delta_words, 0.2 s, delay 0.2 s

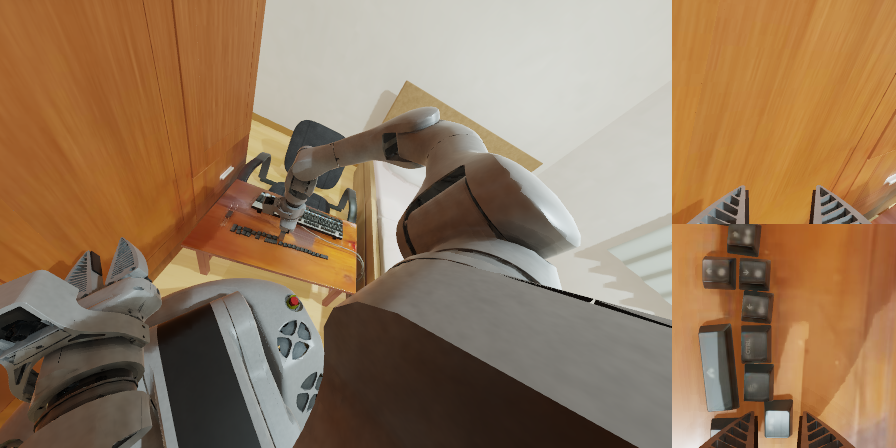R 35 667 514, 2 99 13, 7 -14 99, 23. L -252 402 184, -55 36 75, 70 -30 65, 35. Base. Head -43 54. Camera 687, 29 67 68, 92 -39 0

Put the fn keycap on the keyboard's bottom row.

R left 1 down 1 tipaway 0 close 11 L tipaway 0 open 1 B500500500 E500499
